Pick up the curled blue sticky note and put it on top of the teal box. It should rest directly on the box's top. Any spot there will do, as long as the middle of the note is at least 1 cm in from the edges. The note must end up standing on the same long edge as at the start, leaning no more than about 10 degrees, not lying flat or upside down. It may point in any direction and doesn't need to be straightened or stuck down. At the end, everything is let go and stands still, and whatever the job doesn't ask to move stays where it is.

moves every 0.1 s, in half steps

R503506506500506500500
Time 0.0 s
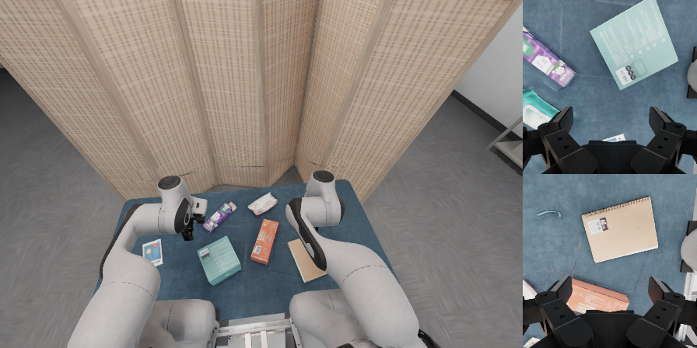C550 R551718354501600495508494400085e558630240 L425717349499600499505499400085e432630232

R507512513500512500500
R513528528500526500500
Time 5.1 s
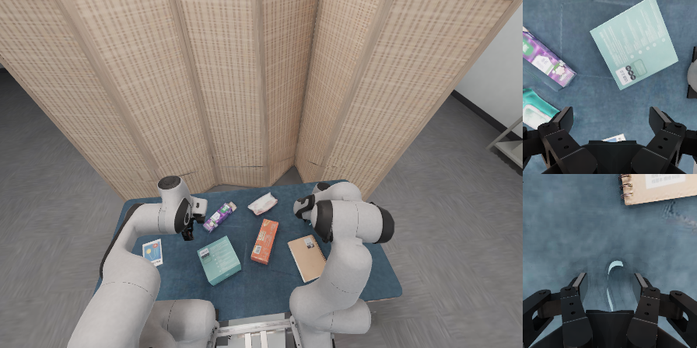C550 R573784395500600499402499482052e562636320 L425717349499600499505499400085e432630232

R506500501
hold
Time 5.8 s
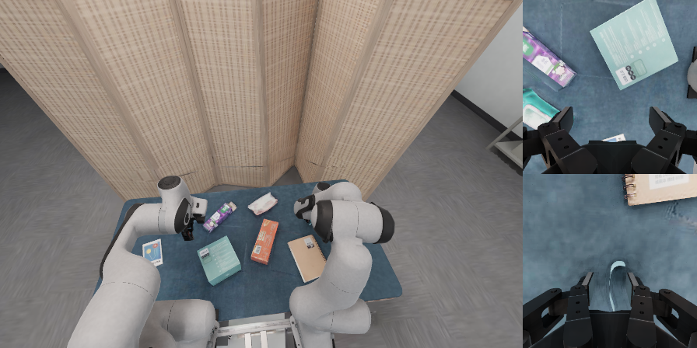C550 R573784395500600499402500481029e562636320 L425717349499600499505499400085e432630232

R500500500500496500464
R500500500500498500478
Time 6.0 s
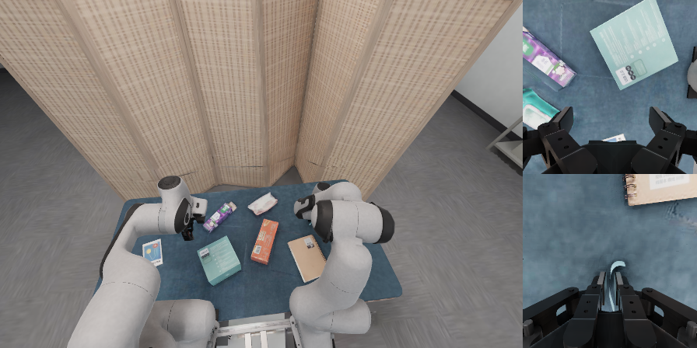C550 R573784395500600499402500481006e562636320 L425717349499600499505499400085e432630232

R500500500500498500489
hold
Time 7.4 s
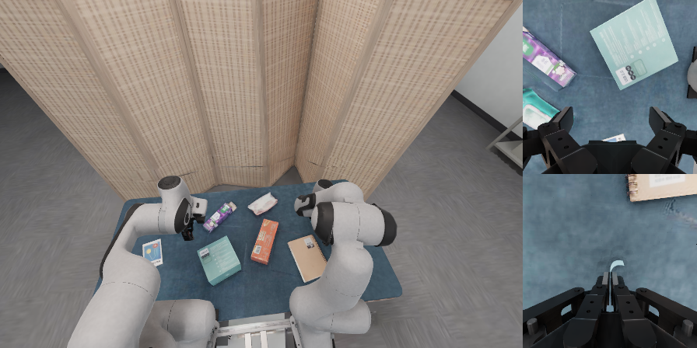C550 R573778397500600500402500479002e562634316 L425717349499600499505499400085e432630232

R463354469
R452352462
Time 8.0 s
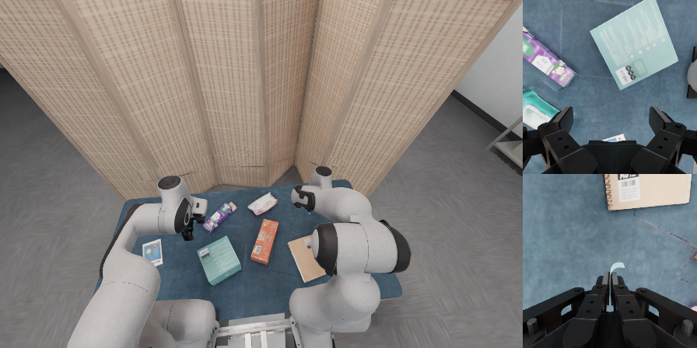C550 R565753395501600501403502477002e557625297 L425717349499600499505499400085e432630232

R469480456498506504498
R478490463496506504498
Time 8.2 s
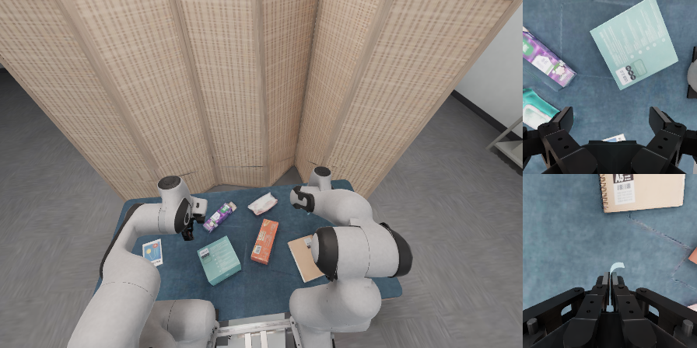C550 R564752394501600501403502477002e557625295 L425717349499600499505499400085e432630232

R484494468496506504498
R485494472496506504498
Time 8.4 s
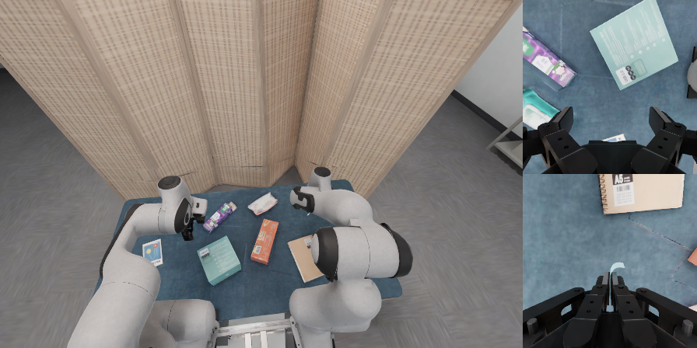C550 R564752393501600501403502477002e556625294 L425717349499600499505499400085e432630232

R485492474498506504498
R485492474498506504498
R485492474498506504498
R485492474498506504498
R485492474498506504498
R485492476498506504498
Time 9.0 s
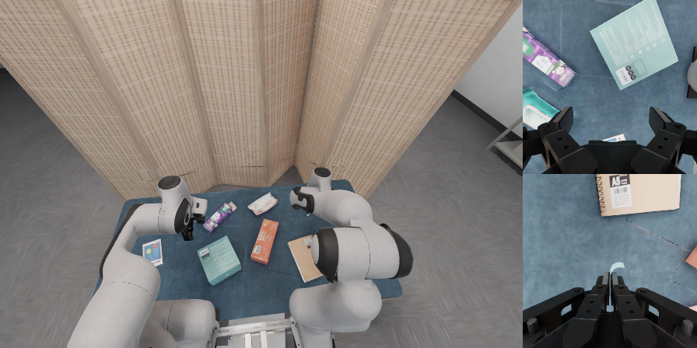C550 R563753392501600500402501478002e556624293 L425717349499600499505499400085e432630232

R488492480
R495494489
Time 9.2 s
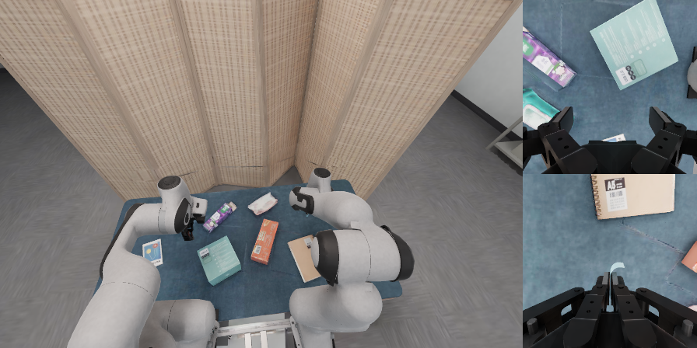C550 R562752391500600500402500479002e556624292 L425717349499600499505499400085e432630232

R499496494
hold
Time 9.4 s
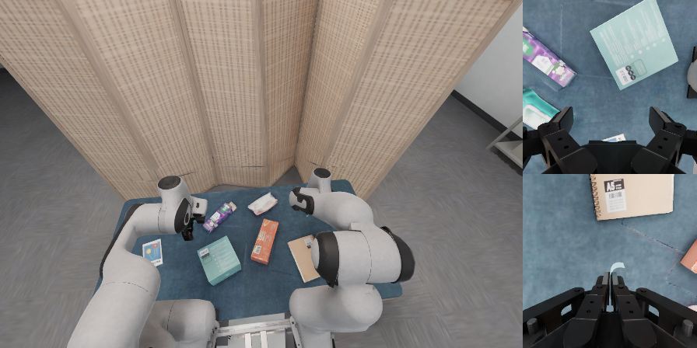C550 R562752390500600500402500479002e556624291 L425717349499600499505499400085e432630232

hold
hold
R487498492498498500498 L490500501
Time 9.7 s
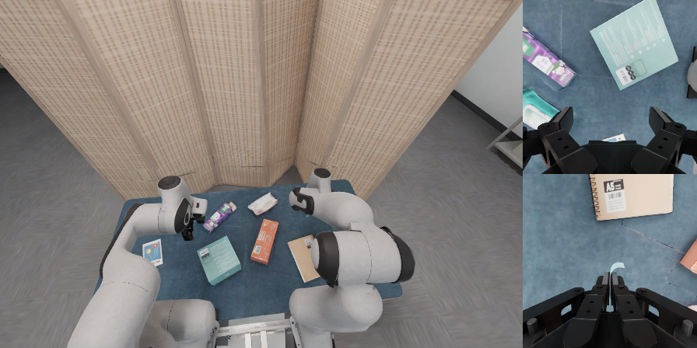C550 R562752390500600500402500479002e556624291 L425717349499600499505499400085e432630232

R473496487500494500498 L477500503
R443490473500484500498 L451500506
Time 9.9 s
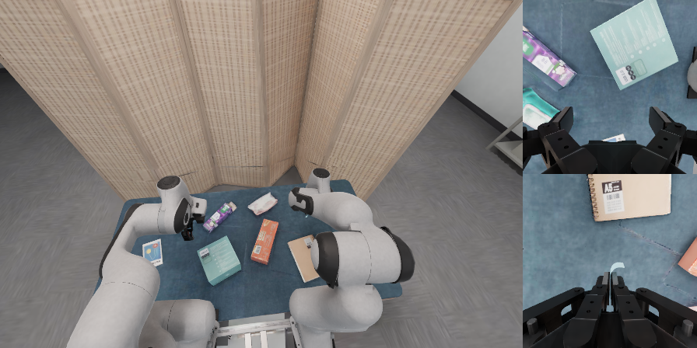C550 R560752389500600499403500478002e556624291 L425717350500600499505499400085e432630232

R418486460500478500498 L424500511
R386482442500468500498 L391500515
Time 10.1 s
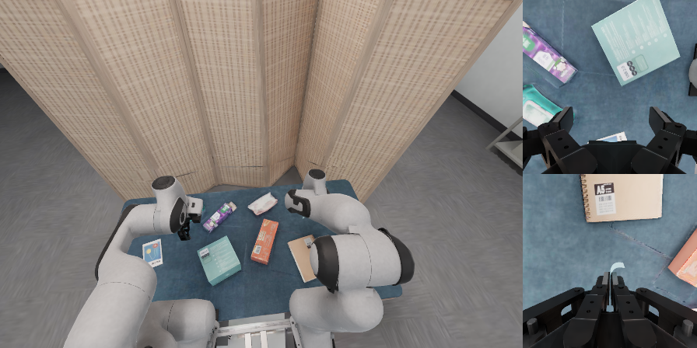C550 R554751387500600499404500473002e554623288 L420717350500600500505500400085e432630232

R365478432500460500498 L371502519
R350476422502454500498 L371504521
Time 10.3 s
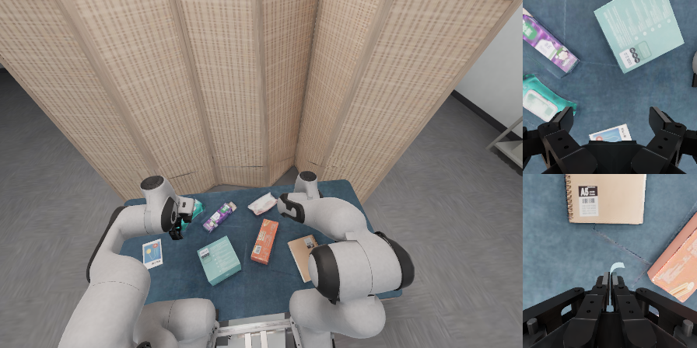C550 R543750382500600499407500464002e553623284 L412716350500600501505501400085e432629233

R347476417502450500498 L376508524
R347478417502450500498 L396510524494502503500
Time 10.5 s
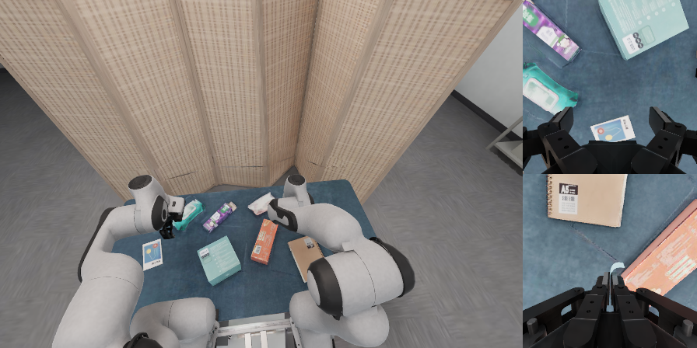C550 R531748376501600499411500454002e551622279 L403716351501600501506501400085e431628236

R350482420502450502498 L411510522494502503500
R350484422502450502498 L433510518493502505500
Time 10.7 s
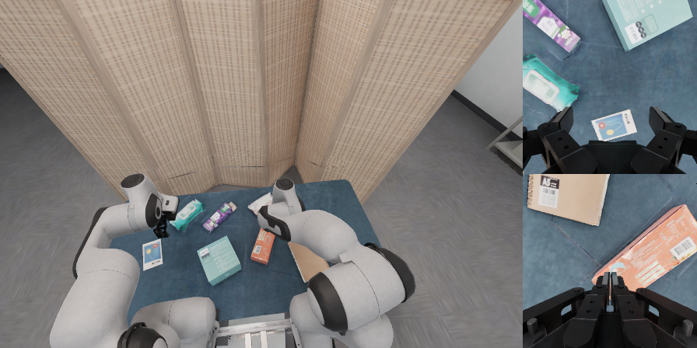C550 R519747370500600499417500443002e550622274 L398716352501600501506501400085e431627239

R352488424502448502498 L446508516495502505500
R350490426500448500498 L465506510495502505500
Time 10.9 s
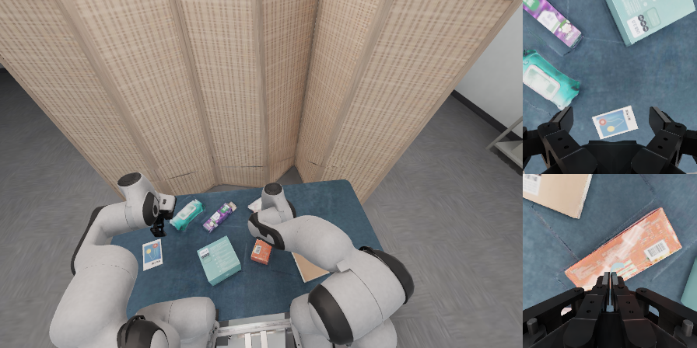C550 R507746364500600500425500434002e549623271 L395716353501600500506500400085e430626241

R348492426500448500498 L475506507496504504500
R345494427500450502498 L479506504496504504500
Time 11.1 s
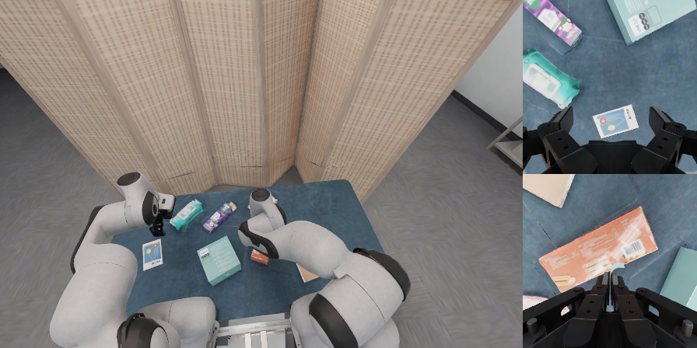C550 R496746357501600500434501425002e549623270 L394716354501600500506500400085e430626242

R343494431498450502498 L481506504496502504500
R344498439498452502498 L482506502496502504500
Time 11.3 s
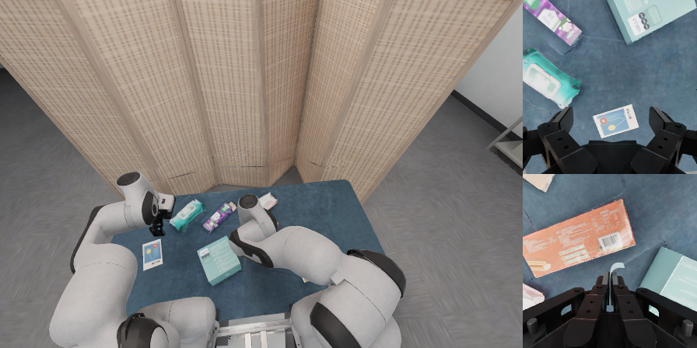C550 R486745351501600502443502418002e548623269 L394716354501600500505500400085e430626242

R345504445496454502498 L482506502496502504500
R355516453494460501498 L484506502496502504500
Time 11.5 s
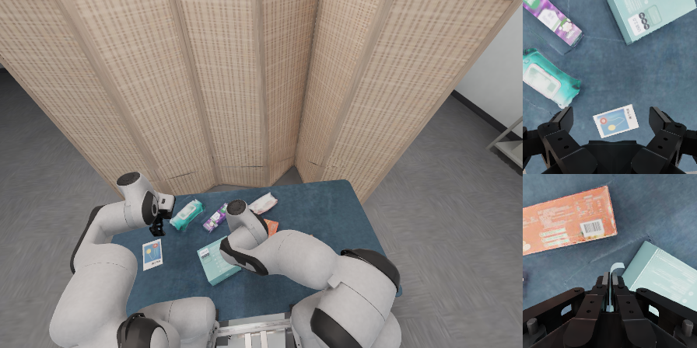C550 R475745345501600503452503412002e547623270 L394716354501600500506500400085e430626242

R362526459494464501498 L484506502496502504500
R377536469494476501498 L484506502496502504500
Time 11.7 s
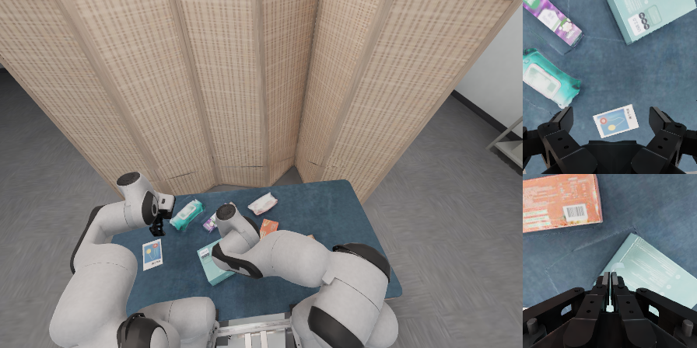C550 R467745340500600501459501409002e544623273 L394716354501600500506500400085e430626242

R388542477496484500498 L484506502496502504500
R403552486498492500498 L484506502496502504500
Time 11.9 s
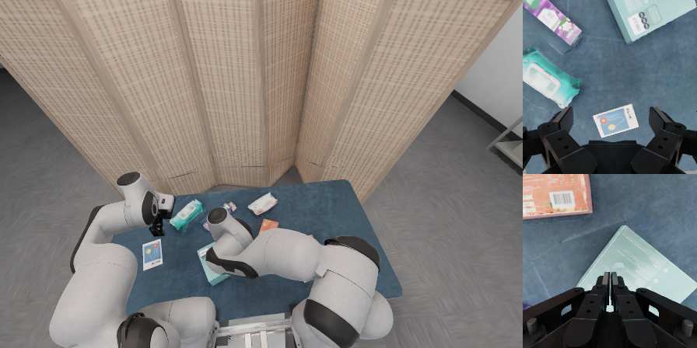C550 R460747337501600501462501407002e542623277 L394716354500600500505500400085e430626242

R416560492 L484506502
R434562500 L488506503
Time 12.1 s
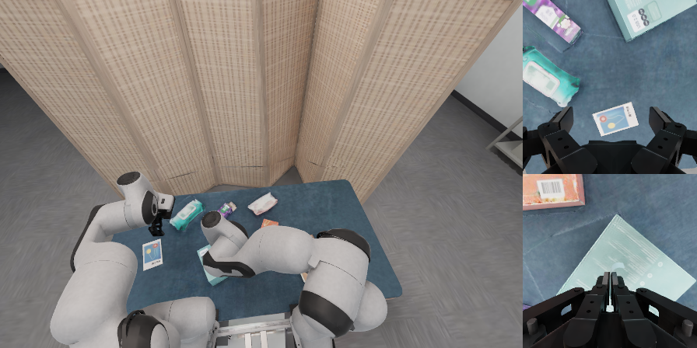C550 R456751335502600501463501407002e539624281 L393717354500600499505499400085e430626243

R449562506 L494504501
R460552511
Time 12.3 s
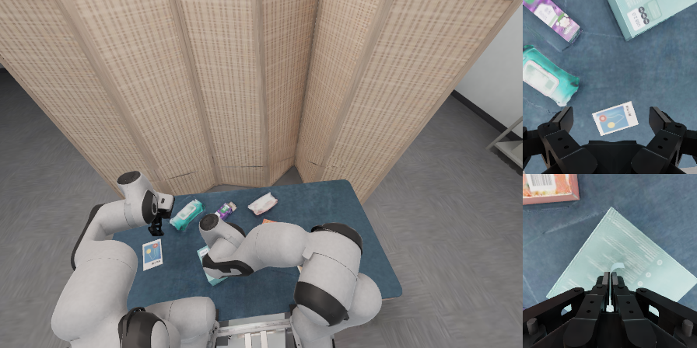C550 R454755335502600500463501407002e537625285 L392717354500600498505498400085e430626244

R468542512
R470528515
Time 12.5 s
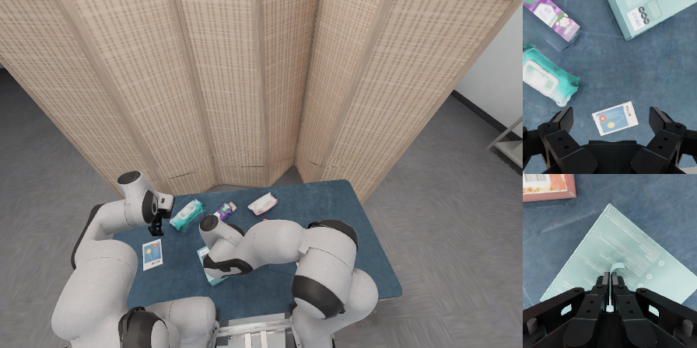C550 R454757335502600499463500407002e536626288 L392717354500600498505498400085e430625244

R472518515
R474510515
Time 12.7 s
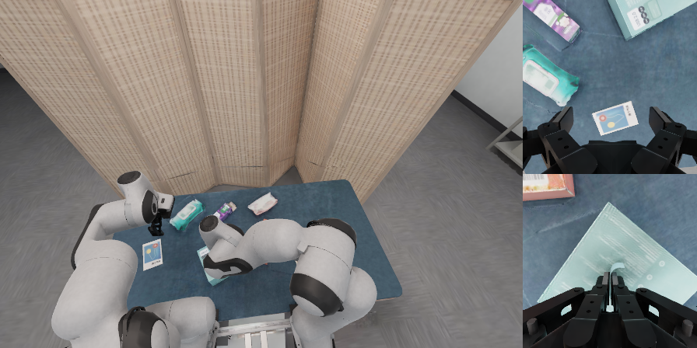C550 R454758334502600499463500407002e536626289 L392717354499600498505498400085e430625244

R476508515
R476508515
R476510515
R476510515
R476510515
R476510515
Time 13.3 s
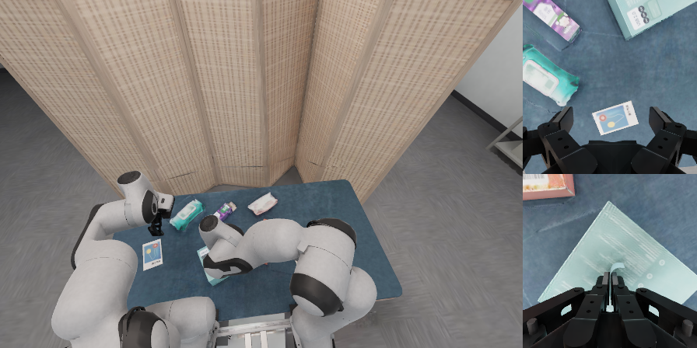C550 R453758335502600499463500407002e536626289 L392717354499600498505498400085e430625244

R476510515
R478510512
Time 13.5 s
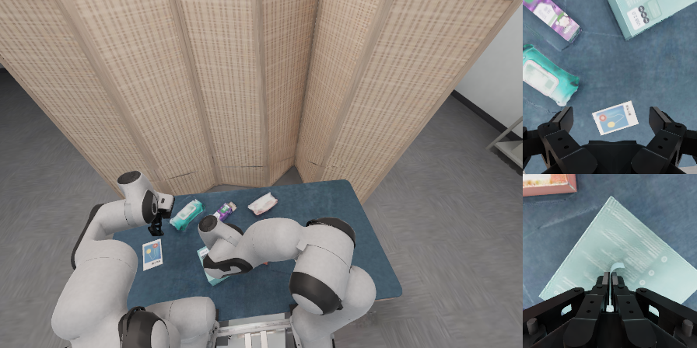C550 R452758336501600500464501407002e535626290 L392717354499600498505498400085e430625244

R485510508
R491508505
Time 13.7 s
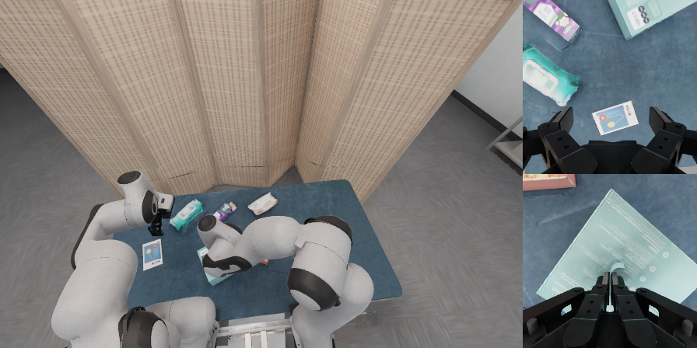C550 R451759336501600500464500407002e534627291 L392717354499600498505498400085e430625244

R498504504
hold
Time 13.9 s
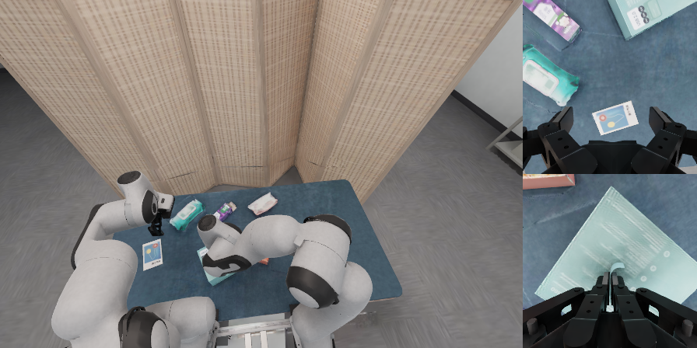C550 R451759336501600499464500407002e534627292 L392717354499600498505498400085e430625244

hold
hold
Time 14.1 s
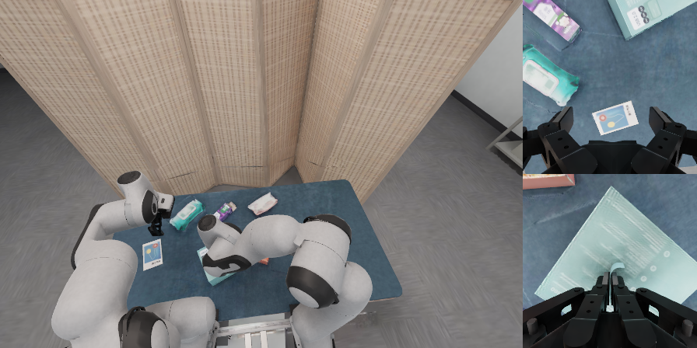C550 R451759336500600499464500407002e534627292 L392717354499600498505498400085e430625244

R500498502500500500534
R500498502500500500534
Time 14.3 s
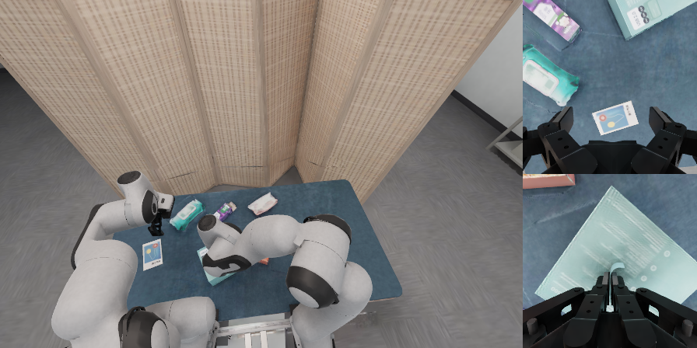C550 R450759336500600500464500407008e534627292 L392717354499600498505498400085e430625244

R500498502500500500534
R500498500500500500522
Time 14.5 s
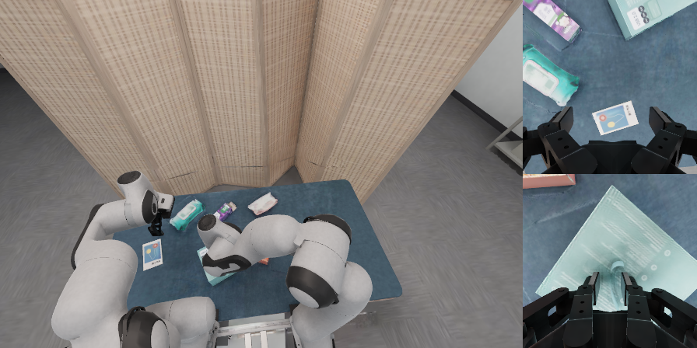C550 R450759336500600500464500407031e534627292 L392717354499600498505498400085e430625244

R502500500500500500510
hold
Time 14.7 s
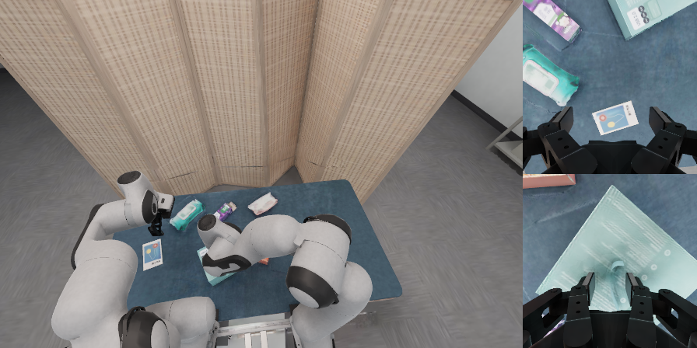C550 R450759337500600500464500407036e534627292 L392717354499600498505498400085e430625244

hold
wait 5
R500490498500500500517
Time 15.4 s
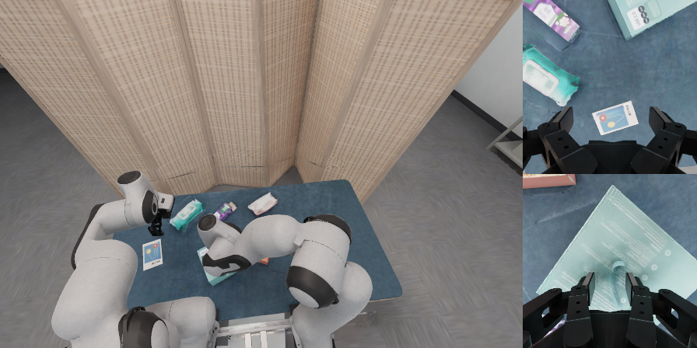C550 R450759337500600500464500407036e534627292 L392717354499600498505498400085e430625244

R500482498500500500517
R500458498500500500533
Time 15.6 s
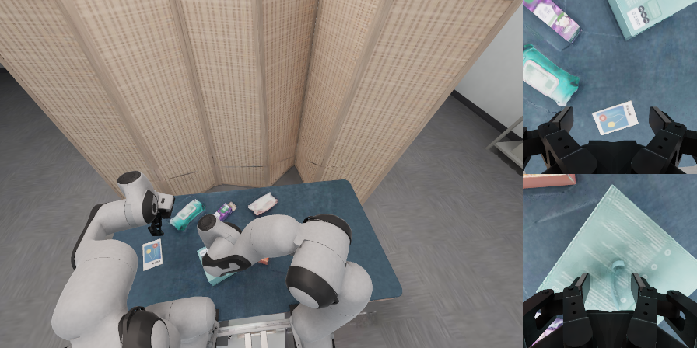C550 R450759337500600500464500407050e534627292 L392717354499600498505498400085e430625244

R502434498500500500521
R504402496500500500533
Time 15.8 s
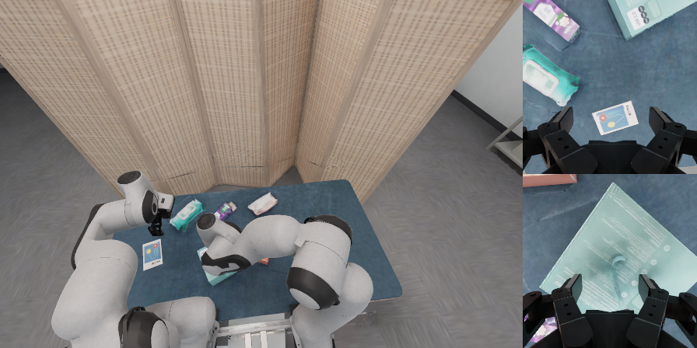C550 R449756337500600500463500407066e535626291 L392717354499600498505498400085e430625244

R509378493498498500521
R509376491500498500516
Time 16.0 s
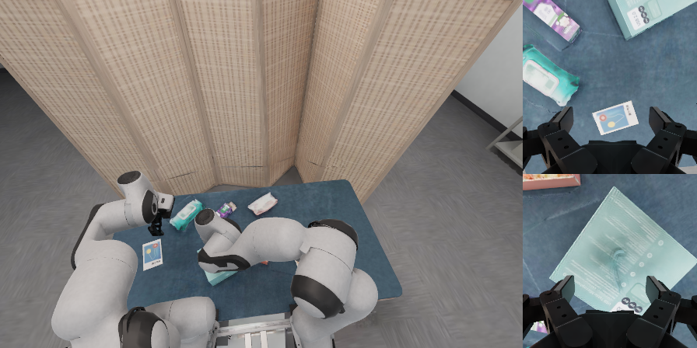C550 R449749338500600500463500407082e537625286 L392717354499600498505498400085e430626244

R512382487500498498506
R512410485
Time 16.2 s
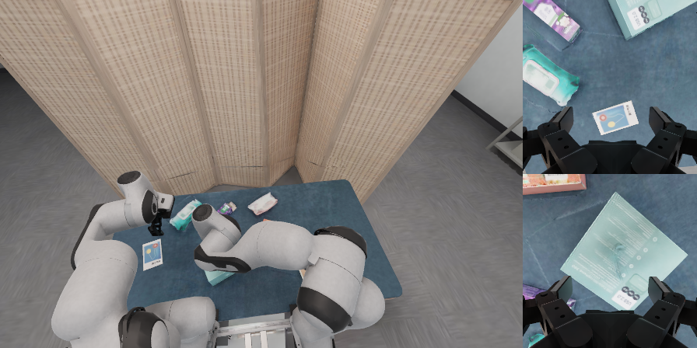C550 R449740338500600502463502407085e539624281 L392717354499600499505499400085e430626244

R512436483
R510462483494498499500
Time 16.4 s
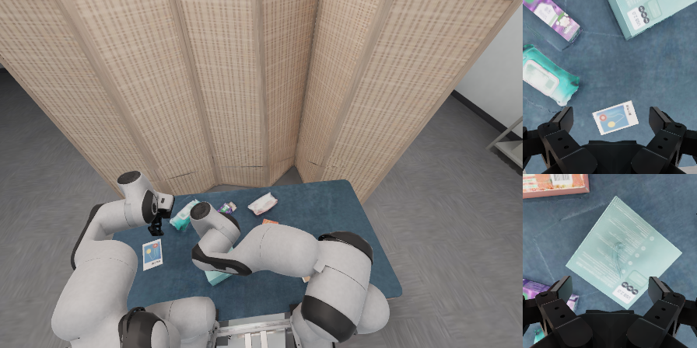C550 R449736338500600503463503407085e541624278 L392717354499600499505499400085e430626244

R510480485494498501500
R508490485494498501500
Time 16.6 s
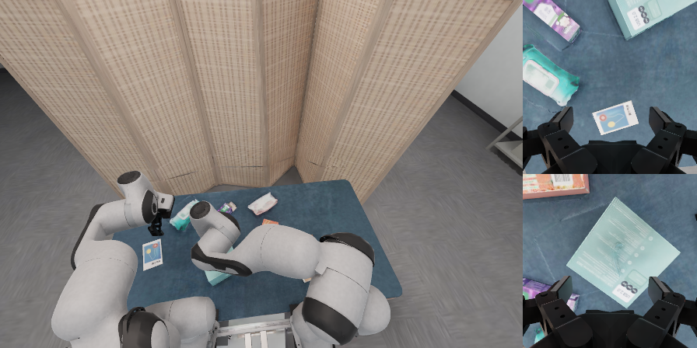C550 R449735338500600502463502407085e541624278 L392717354499600498505498400085e430626244

R508492487494498501500
R508492485494498499500
R508492485494496499500
R508492485494496499500
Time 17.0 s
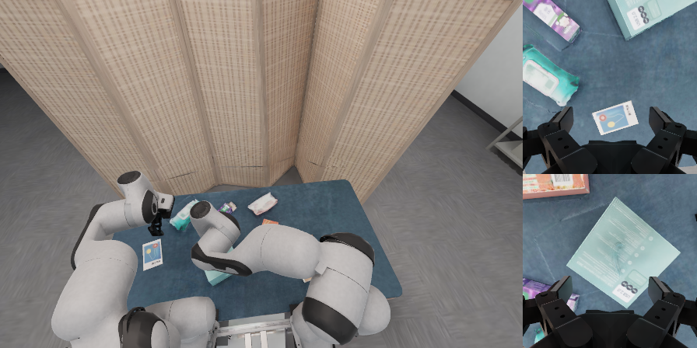C550 R449735338500600502463502407085e541624278 L392717354499600498505498400085e430626244

R508492485494498499500
R508492485494498499500
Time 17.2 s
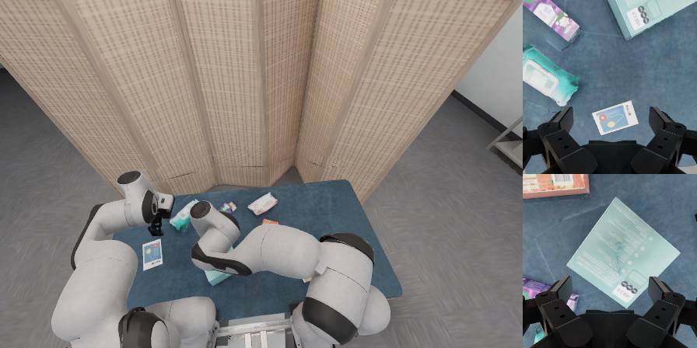C550 R450735338500600502463502407085e541624278 L392717354499600498505498400085e430626244

R508492485494498499500
R508490485494498499500
R508490485494498499500
R508490485494498499500
R508490487494498501500
R508490487494498501500
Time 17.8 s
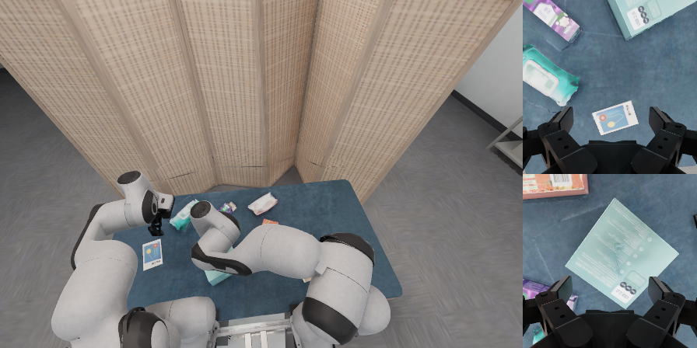C550 R450735338500600501464501407085e541624278 L392717354499600498505498400085e430626244

R507490489
R507490491
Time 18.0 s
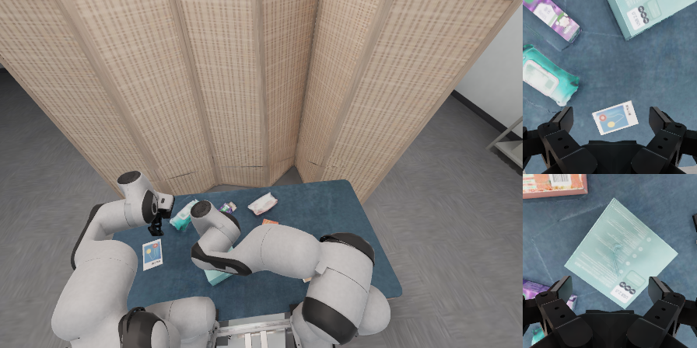C550 R450735338500600501464501407085e541624278 L392717354499600498505498400085e430626244

R507490491
R507490491
R507490491
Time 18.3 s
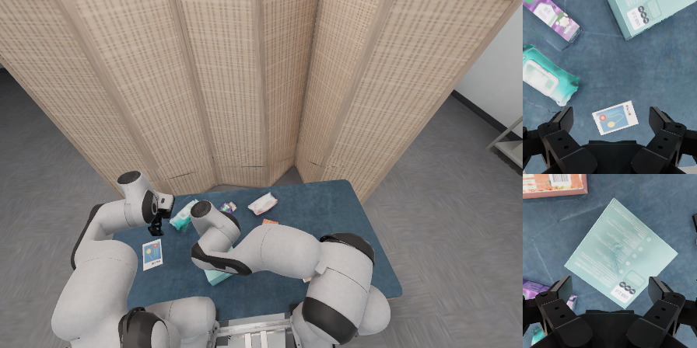C550 R450735338500600501464501407085e541624278 L392717354499600498505498400085e430626244

R507490491
R507490493
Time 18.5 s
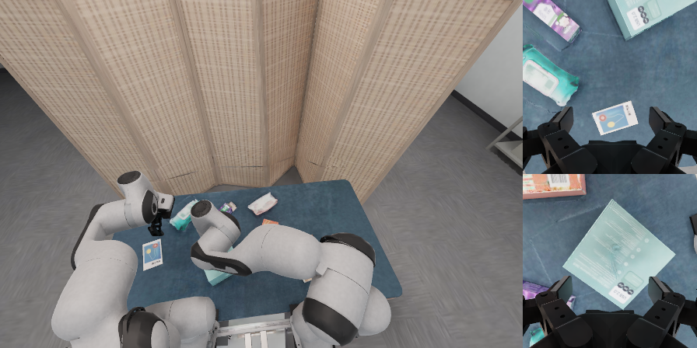C550 R450735337500600500464500407085e541623277 L392717354499600498505498400085e430626244

R507492495
R504496498
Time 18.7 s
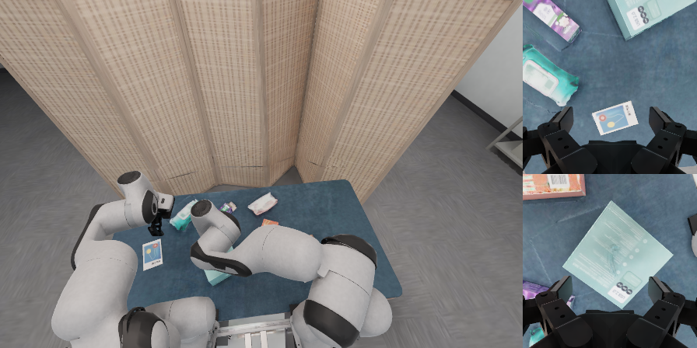C550 R450734337500600500464499407085e542623276 L392717354499600498505498400085e430626244

R504500498
R504504500
